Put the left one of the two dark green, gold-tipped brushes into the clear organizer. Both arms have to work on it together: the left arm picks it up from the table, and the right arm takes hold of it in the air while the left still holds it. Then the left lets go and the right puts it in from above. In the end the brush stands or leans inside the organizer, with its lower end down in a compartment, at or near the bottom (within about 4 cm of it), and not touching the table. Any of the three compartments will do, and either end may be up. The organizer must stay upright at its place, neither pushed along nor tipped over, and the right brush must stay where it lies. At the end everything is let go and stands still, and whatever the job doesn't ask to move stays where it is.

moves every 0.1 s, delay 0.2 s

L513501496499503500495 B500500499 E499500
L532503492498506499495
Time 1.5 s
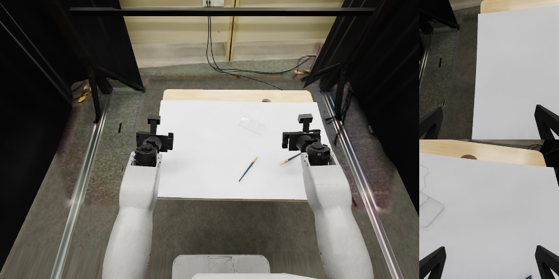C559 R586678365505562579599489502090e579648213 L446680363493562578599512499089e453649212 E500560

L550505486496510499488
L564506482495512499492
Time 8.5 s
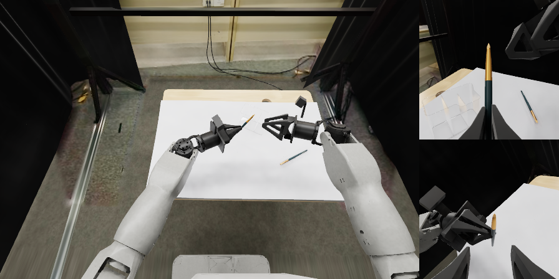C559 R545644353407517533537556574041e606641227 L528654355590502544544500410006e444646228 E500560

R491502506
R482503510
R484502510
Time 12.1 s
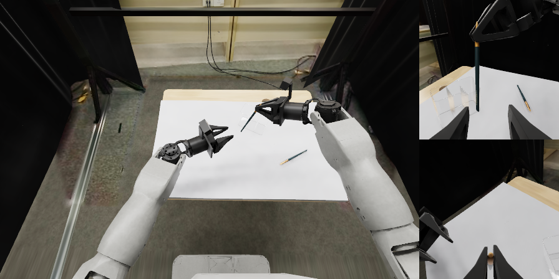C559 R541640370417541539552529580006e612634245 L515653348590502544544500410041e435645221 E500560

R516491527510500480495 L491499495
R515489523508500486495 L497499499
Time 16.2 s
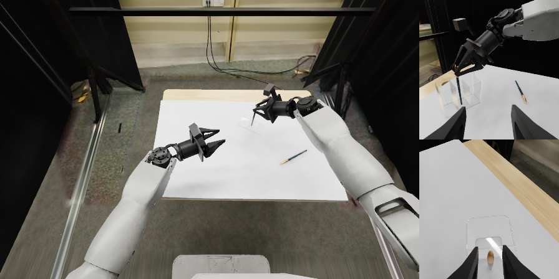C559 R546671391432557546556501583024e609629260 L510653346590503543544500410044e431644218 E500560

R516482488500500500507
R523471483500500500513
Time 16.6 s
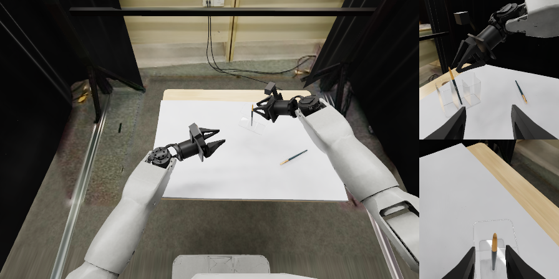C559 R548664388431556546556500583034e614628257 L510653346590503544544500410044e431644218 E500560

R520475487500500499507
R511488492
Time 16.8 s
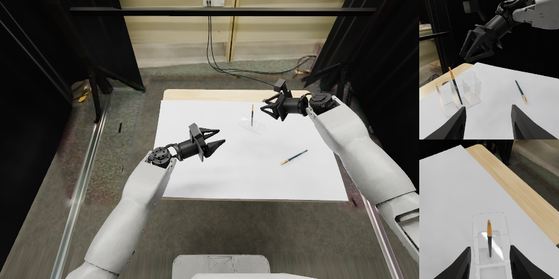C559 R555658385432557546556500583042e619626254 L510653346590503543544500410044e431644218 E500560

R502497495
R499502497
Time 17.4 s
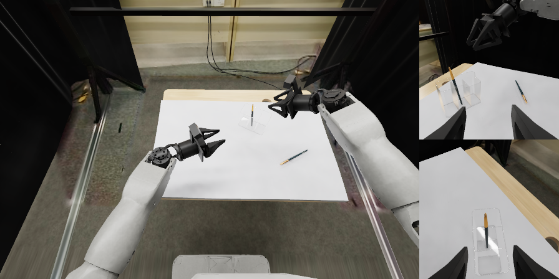C559 R558654383433557547557499582045e623625253 L510653346590503543544500410044e431644218 E500560

hold
hold
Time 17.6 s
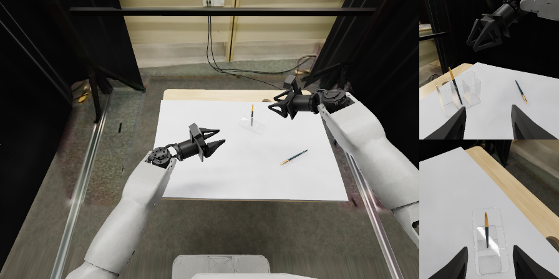C559 R558654383433557547557499582045e623625252 L510653346590503543544500410044e431644218 E500560

hold
hold
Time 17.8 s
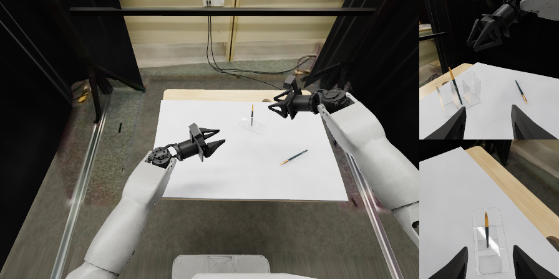C559 R558654383433557547557499582045e623625252 L510653346590503543544500410044e431644218 E500560

hold
hold
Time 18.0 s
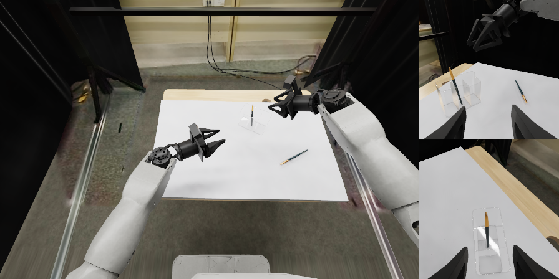C559 R558654383433557547557499582045e623625252 L510653346590503543544500410044e431644218 E500560

hold
hold
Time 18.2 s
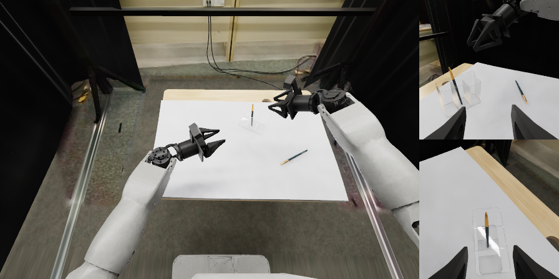C559 R558654383433557547557499582045e623625252 L510653346590503543544500410044e431644218 E500560

hold
hold
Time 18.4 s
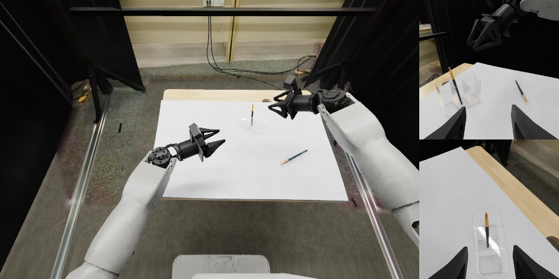C559 R558654383433557547557499582045e623625252 L510653346590503543544500410044e431644218 E500560

hold
hold
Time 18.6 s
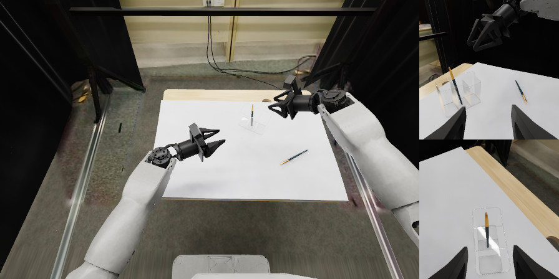C559 R558654383433557547557499582045e623625252 L510653346590503543544500410044e431644218 E500560

hold
hold
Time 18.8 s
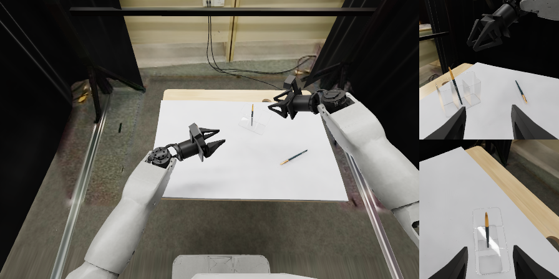C559 R558654383433557547557499582045e623625252 L510653346590503543544500410044e431644218 E500560

done
